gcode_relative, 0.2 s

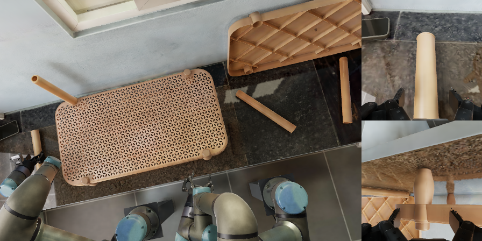R 161 5 117, 84 -42 -35, 43 90 -3, 76. L 444 849 45, 57 3 -82, 4 -100 0, 70. Camera 140 -49 1546, 20 7 -98, -21 -97 -11

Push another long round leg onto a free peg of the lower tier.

T1 G91 G1 X0.0 Y0.0 Z0.0 A0.0 B0.0 C0.0 S76.3
T2 G91 G1 X6.7 Y0.4 Z-9.8 A0.0 B0.0 C0.0 S69.9
